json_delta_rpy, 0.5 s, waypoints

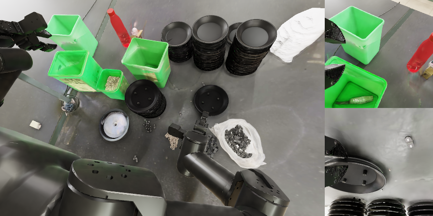R 366 -315 25, 79 -5 -62, 62 -3 79, 12. L 436 417 338, 53 23 -82, -64 -53 -56, 38. Camera 108 -324 857, 27 26 -93, 30 -94 -18

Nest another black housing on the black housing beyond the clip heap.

{"right": {"position": {"x": -34.8, "y": 17.3, "z": 38.8}, "rotation": {"roll": -1.8, "pitch": 8.0, "yaw": 8.1}}, "left": {"position": {"x": -0.1, "y": 0.1, "z": -0.1}, "rotation": {"roll": 0.0, "pitch": 0.1, "yaw": 0.0}, "grip": 0.37}}
